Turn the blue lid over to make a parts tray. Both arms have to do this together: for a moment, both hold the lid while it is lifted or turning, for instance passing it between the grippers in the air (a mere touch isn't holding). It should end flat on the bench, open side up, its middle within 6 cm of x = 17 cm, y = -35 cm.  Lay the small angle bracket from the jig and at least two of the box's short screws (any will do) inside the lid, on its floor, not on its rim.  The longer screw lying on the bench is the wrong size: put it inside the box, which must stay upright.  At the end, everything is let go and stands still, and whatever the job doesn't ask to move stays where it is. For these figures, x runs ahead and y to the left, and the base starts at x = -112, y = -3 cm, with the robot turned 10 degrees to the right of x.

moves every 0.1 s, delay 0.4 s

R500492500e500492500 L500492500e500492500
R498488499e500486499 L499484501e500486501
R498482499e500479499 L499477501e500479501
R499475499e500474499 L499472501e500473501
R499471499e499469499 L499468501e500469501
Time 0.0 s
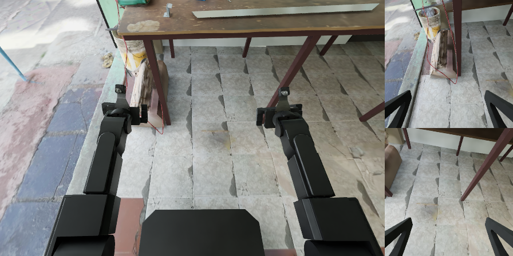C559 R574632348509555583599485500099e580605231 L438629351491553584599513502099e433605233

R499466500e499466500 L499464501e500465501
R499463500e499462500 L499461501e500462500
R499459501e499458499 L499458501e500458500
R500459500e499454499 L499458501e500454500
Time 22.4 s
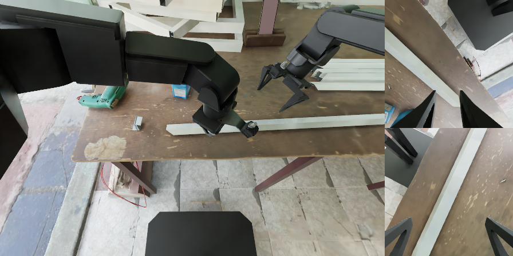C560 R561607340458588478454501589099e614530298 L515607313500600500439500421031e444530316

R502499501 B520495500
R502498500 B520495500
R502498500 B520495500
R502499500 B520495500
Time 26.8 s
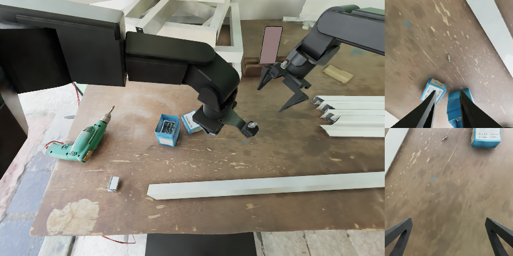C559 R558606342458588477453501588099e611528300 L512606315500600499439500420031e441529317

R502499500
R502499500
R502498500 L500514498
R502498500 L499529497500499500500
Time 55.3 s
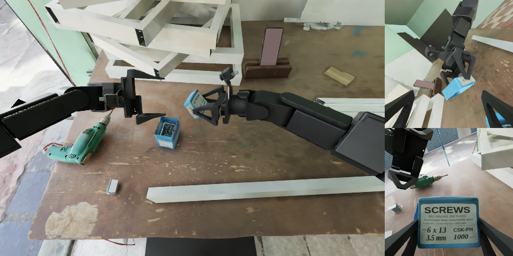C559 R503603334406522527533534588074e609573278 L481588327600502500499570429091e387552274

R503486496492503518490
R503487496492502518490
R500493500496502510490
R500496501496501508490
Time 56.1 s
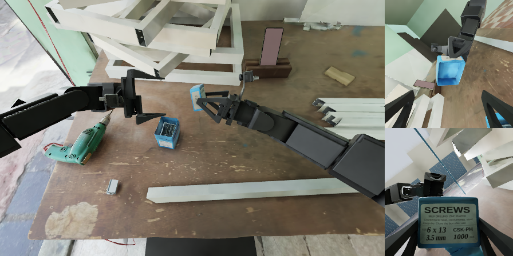C559 R504592330406487532518561577074e608580270 L481588327600502500499570429091e387552274

R502494502496500509490e493508495
R501494500496500510490
R500496501496501509490
R501499501497500505490
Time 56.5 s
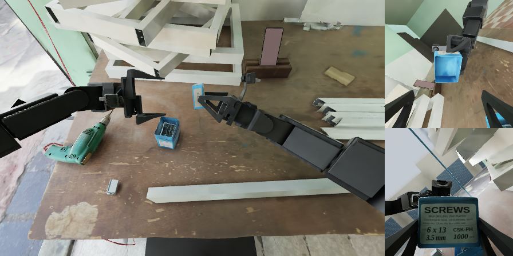C559 R504589329408477533510566574074e607582269 L481588327600502500499570429091e387552274

R501500503
R501501503
R501500502
R501499502
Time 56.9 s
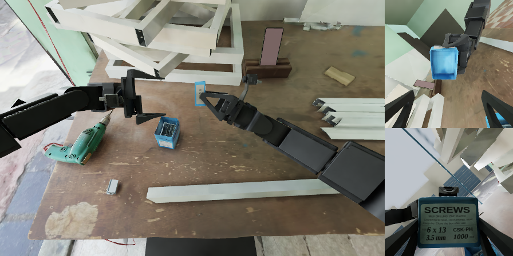C559 R504586328411468533501571571074e605585268 L481588327600502500499570429091e387552274

R500499502
R500499502
R500499502
R500499502
R500499502
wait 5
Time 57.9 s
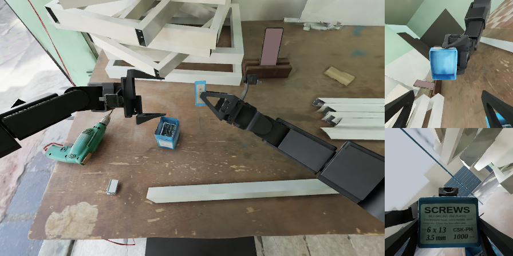C559 R505586329411468533501571570074e604585268 L481588327600502500499570429091e388553274

L515498502
L530496504
L531493502
L529491502
L525493503
L524492502
L522491502
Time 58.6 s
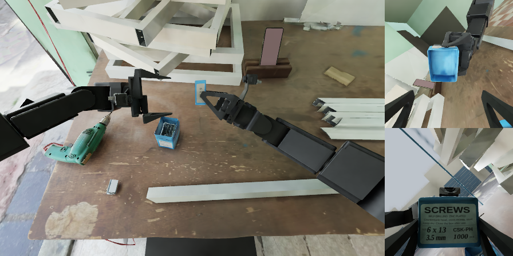C559 R505586329412468533501571570074e604585268 L489588328600501501500570428091e391555277

L518492502
L516492502
L510491502
L508492502
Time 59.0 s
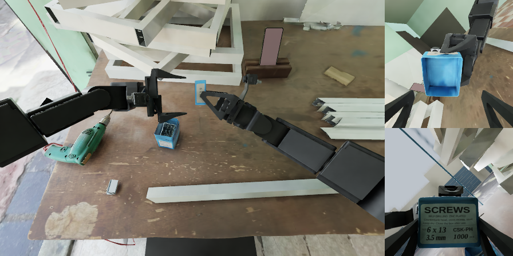C559 R505586329412468533501571570074e604585268 L496589329600501501500569428091e395558280

L509492502
L511491502
L512491502
L511491502
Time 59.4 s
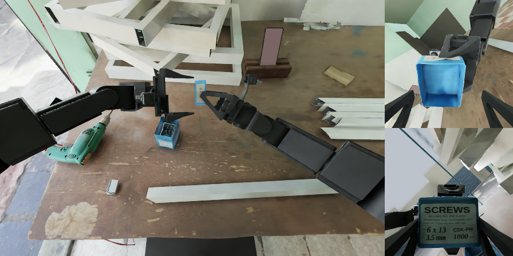C559 R505586329412468533501571570074e604585268 L500589329600501501500569428091e398560281

L509492502
L506492502502501499460
L504492502502501499460
L502493502501501500468
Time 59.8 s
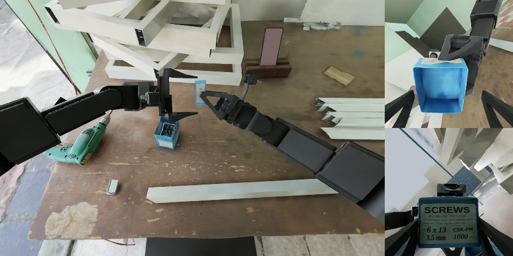C559 R505586329412468534501571570074e604585268 L503589329600501501500569428091e399560282

R501498502 L503496501501501500487
R501498502 L503496501501501500488
R501499502 L503497501501501501488
L503496500
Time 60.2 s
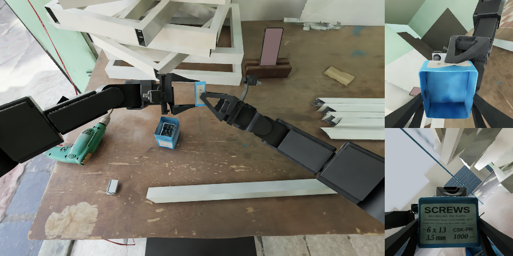C559 R505587328411468533500571570074e604585267 L504587330600500502501570429058e400561283

L503496500
L503496500
L503496500
L503496500
L502496500
L502496500
L502497500
L501497500
L501497500
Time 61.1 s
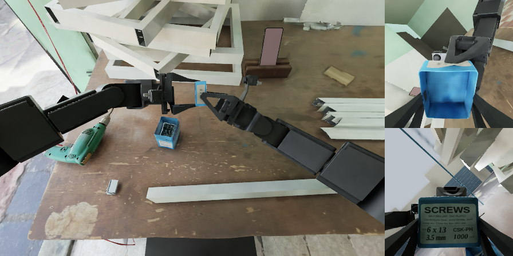C559 R505587329412467533500571570074e604585267 L505587330600501502501570429058e400560283

L501497500
L501497500
L501497500
L501497500
L501497500
L501498500
L501498500
L501498500
R500499500500501500527 L501498500
R500500500500501500527 L501498500
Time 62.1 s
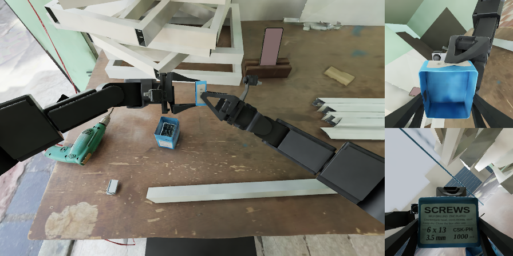C559 R505586329412467533500571570074e604585267 L505587330600501501500570429058e400560283

R499498498501499500520 L501498500
R499496498
R499497498
R499497497
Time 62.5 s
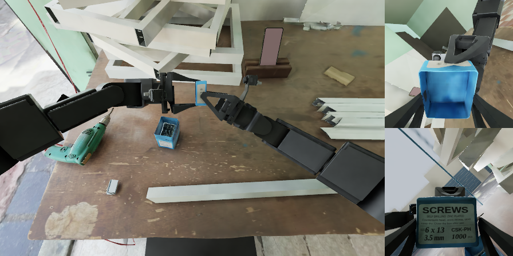C559 R505587329412468534501572570088e604585267 L505587330600501501500570429058e400560283

R499497497
R499497497
R499497497
R512502493
R524507488
R535512489
R540515491499501497500
R540508496499498493500 L500505502497499506490
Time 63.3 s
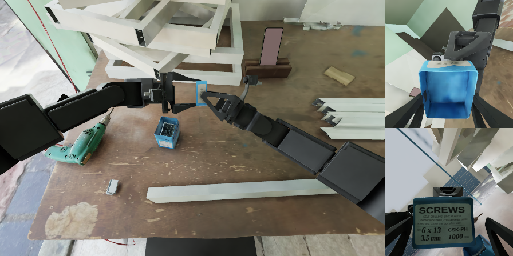C559 R505587329412467534500571570099e605585267 L505587330600501501500570429058e400560284

R540502499499494489500 L500511503495499512490
R534499499501494489500 L499508503497500510490
R533494503502494490500 L499508503496500510490
R533494502501491490500 L499514503494499513490
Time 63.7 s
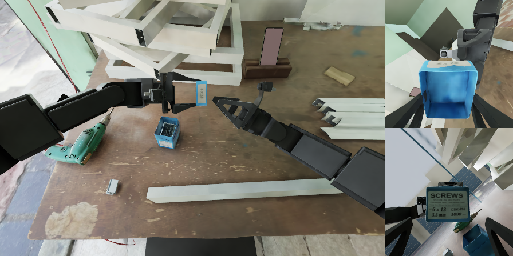C559 R516590326411468533500572570099e611582264 L505588330600503501499570428058e400559284

R532497503501493490500 L499511504496499511490
R536496507501494490500e515475504 L500510505496499510490
R536497502501491491500e513476505 L500514504495498513490
R533497505501493492500 L500512505496498511490
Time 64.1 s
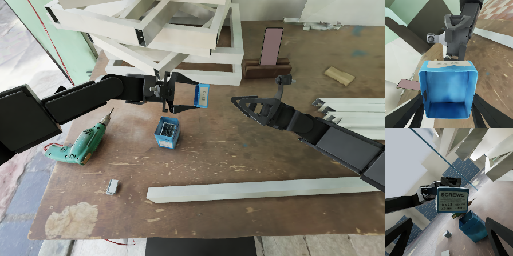C559 R530590325404482521502572569099e621571264 L505593331598522501486562423058e400556287

R536498507501493491500 L499511506496498511490
R538497503501490492500 L497515507495497513490
R534498505501493492500 L498513506496497511490
R521501505501498494500 L498514506496496513490
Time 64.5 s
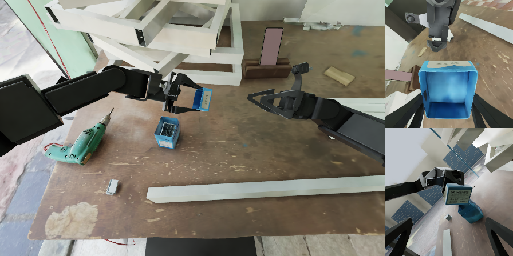C559 R543588327401492511502572570099e625562268 L506596331593537500478555420058e402553290

R508501500 L497518506494496516490
R503500498 L499518508494496517490
R502498498 L499519509495495518490
R502498498 L497519508495494518490e517501510
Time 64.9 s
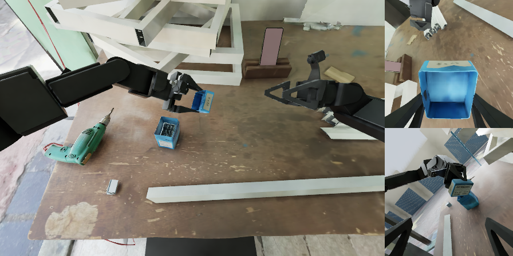C559 R553587329400499500500571570099e627555272 L505601332586551500473547416058e405551293

R502498498 L496520508495494518490e518502509
R502498498 L498520508496494516490
R502498498 L499519508496494517490
R502498499 L497519507496493518490
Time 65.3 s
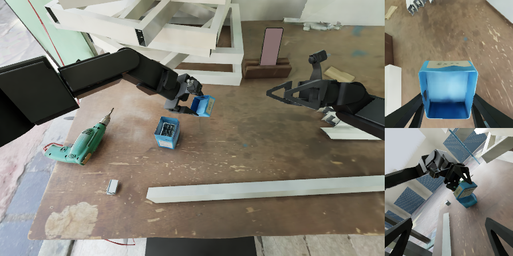C559 R554588329400500500500571570099e627555272 L505609334567574500467530411058e411549298

R502498499 L497520508497493518490
R501498499 L496521506497493518490
R501498499 L496520507498493518490
R501498499 L497519507498493517490
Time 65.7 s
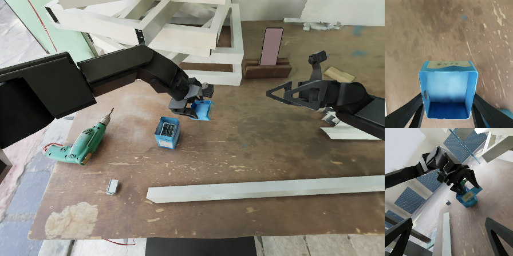C559 R554588329400500500500571570099e627555272 L504616336547589499468516407058e419550303

R501498499 L497519507498492518490
R500498499 L496520507499492518490
R500498499 L496520506499492518490
L496519504499494511490
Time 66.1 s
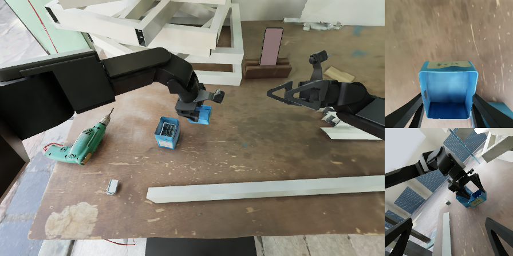C559 R554588329400500500500571570099e627555272 L504623337526597500473507404058e428550306

L497518503500498504490
L493517502499498502490
L493513500499498502490
L496512499
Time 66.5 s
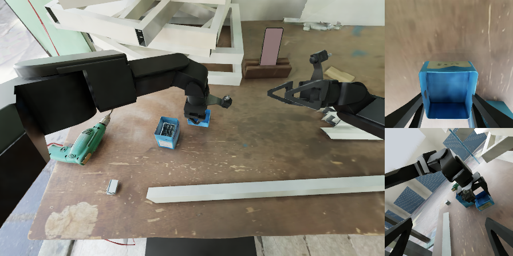C559 R554588329400501500501571570099e627554272 L504630339501600500482500402058e439550309

L498514496
L497516495
L496517494
L495518493497499501490
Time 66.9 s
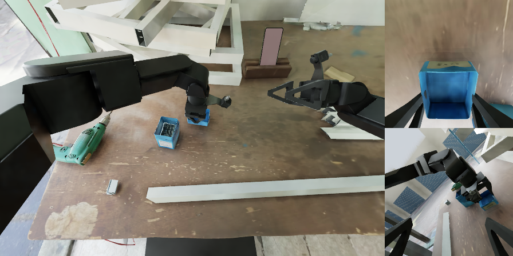C559 R555588329400501500501571570099e627554272 L503631341500600502483502401058e441551310

L496516494497499501490
L496512494
L496510494
L496510494
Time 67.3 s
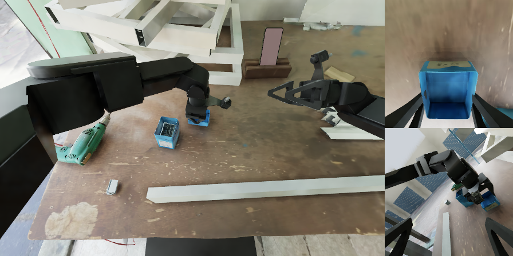C559 R555588329400501500501571570099e627554272 L503633342501600502483502401058e442551310

L496510494
L496510494
L496510494
L496510494
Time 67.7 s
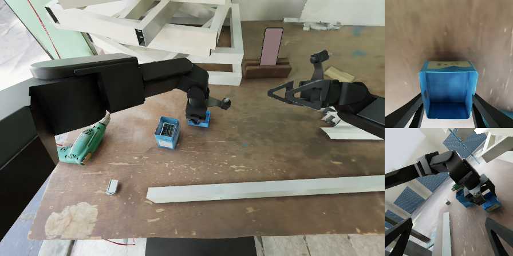C559 R554588329400501500501571570099e627554272 L503635342501600501483502401058e443552309

L497507495
L499503497
L499503497e498506497
L499503497
L499504496
L499503498
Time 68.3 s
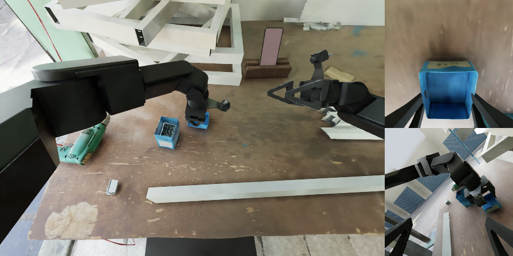C559 R554588329400501500501571570099e627554272 L503636341500600500484500401058e443553309

L498503498
L498503498
L499503498
L498503498
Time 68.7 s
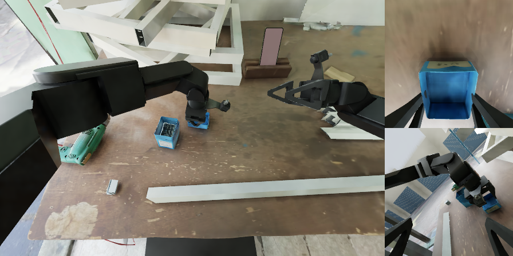C559 R554588329400501500501571570099e627554272 L503636341500600500483500401058e443554309

L498503498
L499503498500499501528
L498503498500499501528
L499502497499500500520
hold
L499498502
L500498502
L499498502
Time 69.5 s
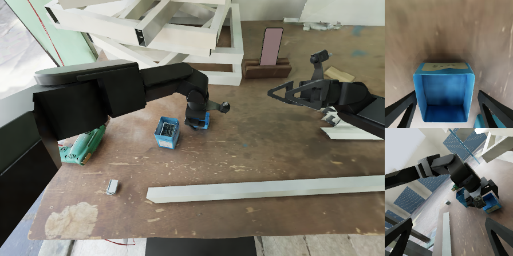C559 R554588329400501500501571570099e627554272 L503637340500600499483499401084e443555308

L500498502
L500498502
L499490502
L500481502
L500466503
L501453504
L488445503504499498470
L477446498504498499470
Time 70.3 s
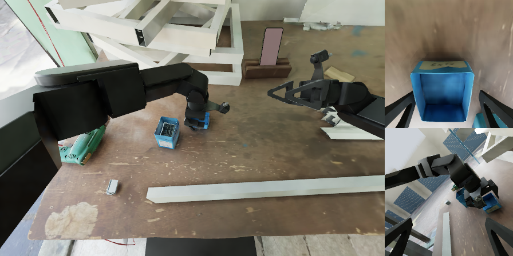C559 R554588329400501500501571570099e627554272 L503637338498600498483498401084e442554308

L469452482502499499483
L468454476503500498500e451464493
L470461475503501498500e456461493
L467469480504501501500
